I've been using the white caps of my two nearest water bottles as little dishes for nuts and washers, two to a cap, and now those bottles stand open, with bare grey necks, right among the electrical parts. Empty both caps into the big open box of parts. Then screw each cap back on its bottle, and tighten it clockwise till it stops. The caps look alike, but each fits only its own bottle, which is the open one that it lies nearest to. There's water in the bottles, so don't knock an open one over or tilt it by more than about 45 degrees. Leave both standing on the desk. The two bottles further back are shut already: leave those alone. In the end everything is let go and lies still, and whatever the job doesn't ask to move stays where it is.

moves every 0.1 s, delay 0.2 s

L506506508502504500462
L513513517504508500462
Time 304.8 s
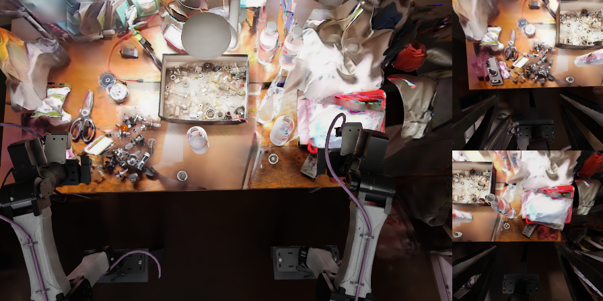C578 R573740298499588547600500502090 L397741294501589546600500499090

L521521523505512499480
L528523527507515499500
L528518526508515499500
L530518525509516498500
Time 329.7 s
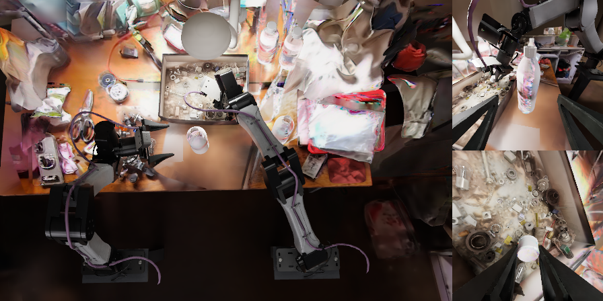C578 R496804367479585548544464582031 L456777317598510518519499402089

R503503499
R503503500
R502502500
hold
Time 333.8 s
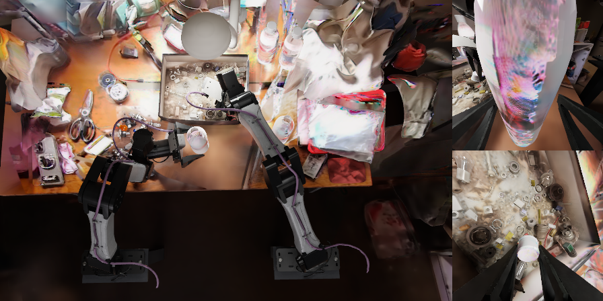C578 R497805366478586545543467584031 L478795321597511520520499402089

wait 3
L500501499499501500460
L500501499499501500460
L500501499499501500460
L500501499499501500460
L500501499499501500460
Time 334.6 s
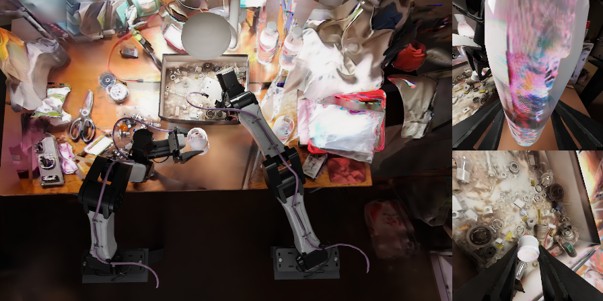C578 R497805366478586545543467584031 L478795321597511520520499402061

L500501498499501500460
R501492497500500499490 L499496498498501500490
R503484494498500499490 L498492497496501501490
R504465492 L496478497496501501490
R505445491 L495464497496501501490
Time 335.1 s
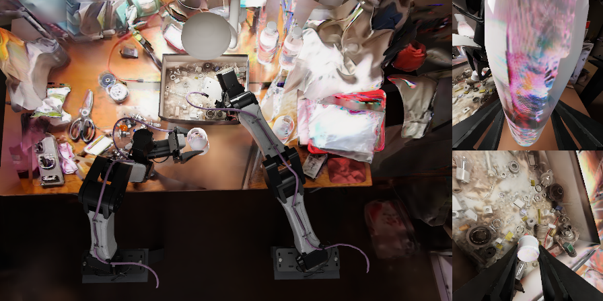C578 R498805366479587545543467584031 L478795321597511520520499402061

R502427495503500501490 L495449497500501500490
R501419495505500502490 L495434499507502498490
R502434494504500502490 L496442501510502497490
R503452494 L496457502510502497490
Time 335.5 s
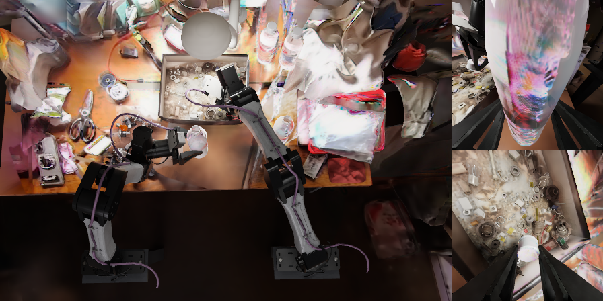C578 R498797365480588543542468585031 L478791319597516519520490403061

R503471494 L497472502509501497490
R502480494 L498476503509501497490
R501479496 L498474504510501497490
R500479499 L498473504510501497490
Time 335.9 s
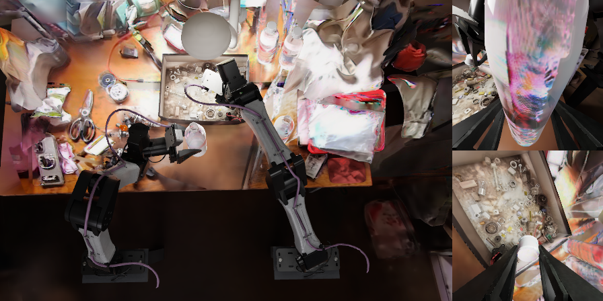C578 R499787364480587544543467584031 L477785319597516518520489403061

R500479501503500501490 L499474503510501497490
R499483502503500501490 L500476503510501497490
R499491501 L501481503508501498490
L501489503506500499490
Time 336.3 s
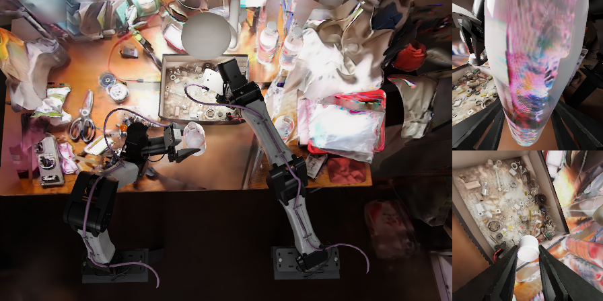C578 R499783364479587545543467584031 L477782319597514518520492402061

R501507499 L501495503503500500490
R501508499 L500499502
R501508499
R501508499
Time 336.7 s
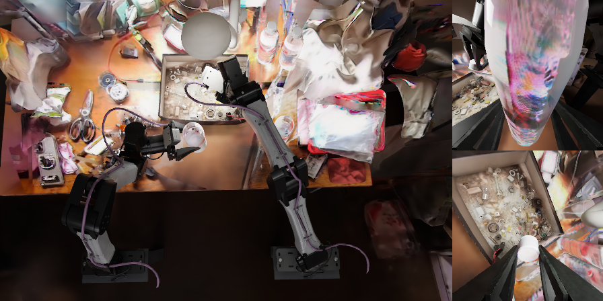C578 R499780364478586547543465583031 L477778320598511518518498402061

R500508499
R500506500
R500504501
R500504501
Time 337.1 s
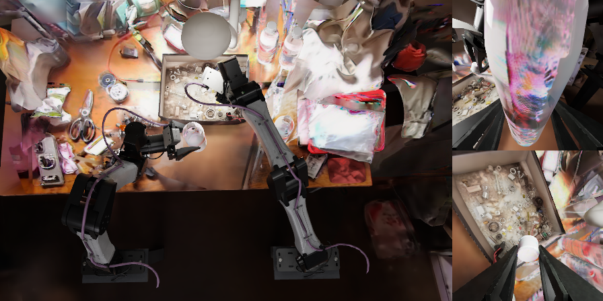C578 R499781364479586546543466584031 L477778320598511518518499402061

R499504501
R499503500
R500503501
R500503501
R500503501
R499503501
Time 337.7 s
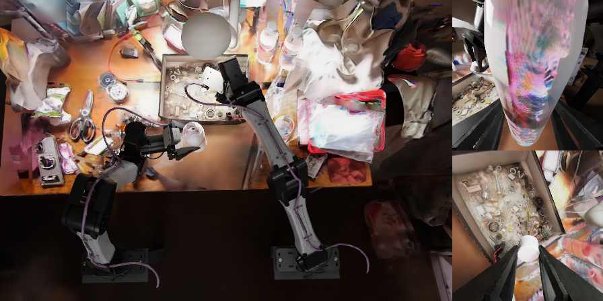C578 R499781364479586546543466584031 L477778320598512518518498402061

R499503501
R502502494500495498490
R504502487499491495490
R508493476500484492490
R509471470503479491490
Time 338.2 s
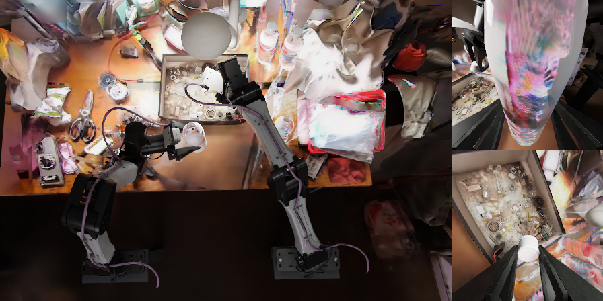C578 R499783363480587545541466585031 L477778320598512518518498402061

R509449467507476492490
R508437467509475494490
R506450473507480496490
R507461469504479494490
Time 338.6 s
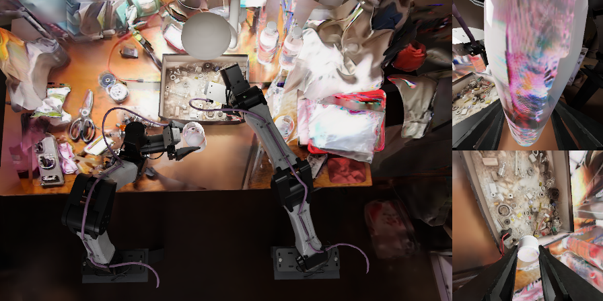C578 R503782355482590539522465591031 L477778320598512518518498402061

R507470465502478492490
R507478467500481493490
R507470464501480493490
R507464462503478493490
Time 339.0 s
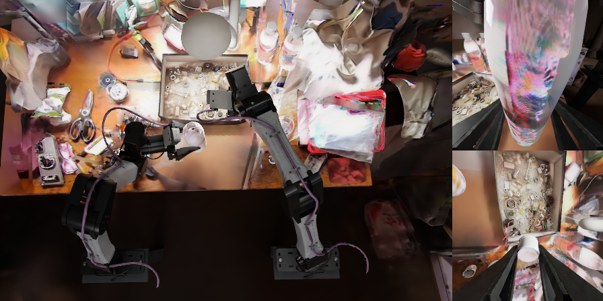C578 R506771348481589540502459591031 L477778320598512518518498402061

R505469465502481494490
R506467462502480493490
R507467460502478493490
R507475464500481493490
